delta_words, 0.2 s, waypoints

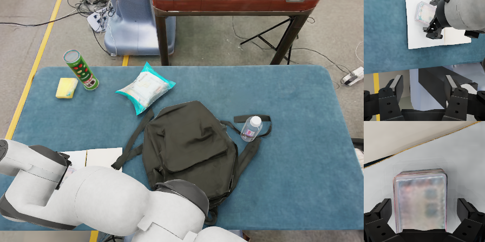R -458 838 140, 0 100 0, -26 0 -97, 80. L -595 570 26, 40 91 2, 91 -40 3, 50. Camera 867, -1 92 40, 100 1 0

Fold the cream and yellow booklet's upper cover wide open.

R up 23 near 1 tipaway 0 close 1 L close 1
